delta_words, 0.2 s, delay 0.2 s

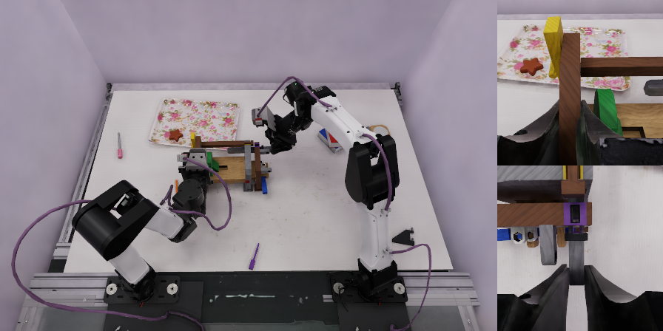R 80 843 588, -63 77 -3, -1 3 100, 13. L -144 826 539, -4 -1 100, 100 1 4, 14. Camera 952, 0 85 53, 100 0 0

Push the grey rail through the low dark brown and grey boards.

R right 4 away 2 tipaway 1 open 15 L right 0 tipaway 0 close 14
